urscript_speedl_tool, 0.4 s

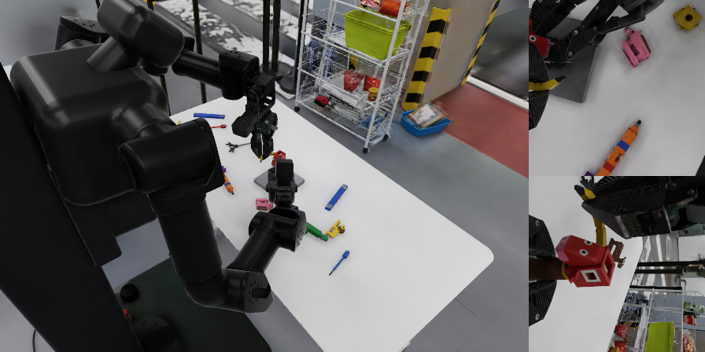R 63 860 940, 0 26 97, 100 1 0, 22. L 3 802 941, 2 100 3, -87 1 49, 8. Camera 924, 1 69 73, 100 -1 0

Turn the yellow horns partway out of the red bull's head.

speedl(in_tool([0.000, -0.001, 0.000, 0.00, 0.00, 0.00]), a=5) # right
rq_move(255) # right
speedl(in_tool([0.022, -0.001, -0.001, -0.03, -0.01, -0.67]), a=5) # left
rq_move(255) # left
